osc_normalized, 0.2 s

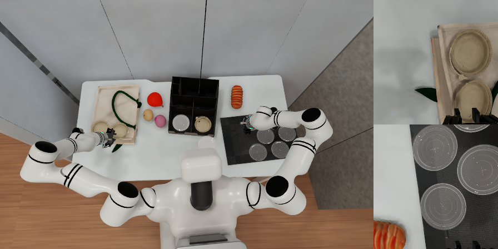R 369 -270 70, 20 0 -98, -98 5 -20, 22. L 332 404 120, 34 -7 -94, 92 -19 34, 23. Camera -40 37 1278, 34 0 -94, -4 -100 -1

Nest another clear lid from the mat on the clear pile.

[0.007, -0.094, -0.013, -0.006, 0.017, 0.000, 0.28, 0.000, 0.000, 0.000, 0.000, 0.000, 0.000, 0.27]
